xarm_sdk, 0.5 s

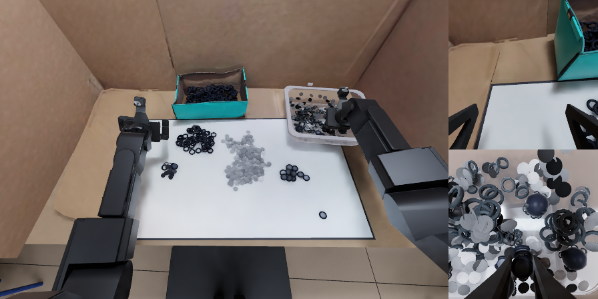R 647 -386 42, 36 -4 -93, -11 -99 1, 23. L 614 282 105, 84 12 -52, 3 -98 -17, 99. Base. Camera 218 26 605, 50 -1 -87, -1 -100 0
right.set_servo_cartesian([647.5, -386.1, 42.3, 179.6, -21.1, -6.0])
right.set_gripper_position(194)
left.set_servo_cartesian([614.5, 282.3, 105.2, -161.5, -56.6, -13.8])
left.set_gripper_position(842)
base.move(0.0, 0.0, 0.0)

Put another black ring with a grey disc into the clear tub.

right.set_servo_cartesian([653.6, -381.7, 47.4, 179.7, -21.7, -5.6])
right.set_gripper_position(154)
left.set_servo_cartesian([614.3, 282.5, 104.9, -161.5, -56.6, -13.8])
left.set_gripper_position(847)
base.move(0.0, -0.1, 0.0)
